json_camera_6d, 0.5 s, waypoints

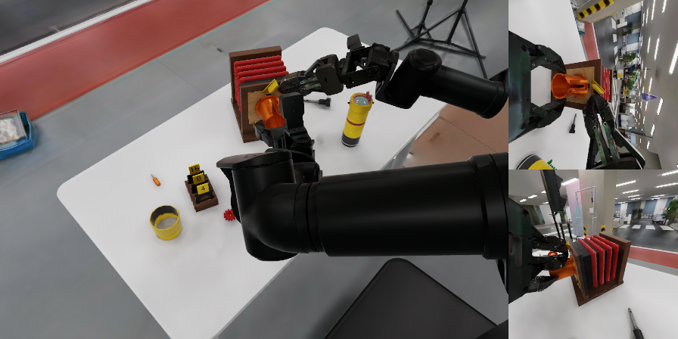R 73 -213 962, -82 13 55, 49 66 57, 0. L 53 -136 991, -21 -46 86, 97 -20 13, 62. Camera 789, 0 -63 -77
{"right": {"position": [0.073, -0.213, 0.962], "rotation": [0.286, -0.738, 0.611, 0.488, 0.661, 0.570], "gripper": 0.000}, "left": {"position": [0.053, -0.136, 0.991], "rotation": [-0.116, -0.866, -0.487, 0.970, -0.203, 0.130], "gripper": 0.062}}

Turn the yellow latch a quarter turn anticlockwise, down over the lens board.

{"right": {"position": [0.069, -0.223, 0.951], "rotation": [0.290, -0.739, 0.608, 0.487, 0.661, 0.570], "gripper": 0.000}, "left": {"position": [0.054, -0.136, 0.991], "rotation": [-0.116, -0.866, -0.487, 0.971, -0.203, 0.129], "gripper": 0.020}}
